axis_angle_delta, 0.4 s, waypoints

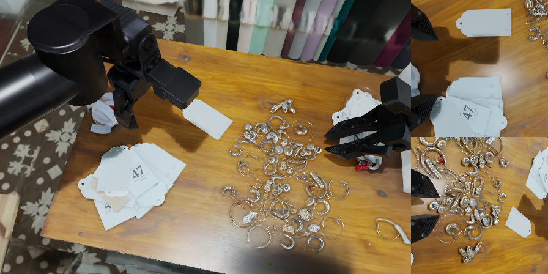R 495 -165 52, 0 64 -77, 100 0 0, 25. L 499 229 102, 0 0 -100, -87 50 0, 78. Camera 150 65 786, 41 5 -91, 12 -99 0

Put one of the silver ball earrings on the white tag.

right position: 0.2 -0.5 -0.4; rotation: 0.00 0.00 1.00 5.0; gripper: 2.5
left position: 0.0 0.0 0.0; gripper: 7.9
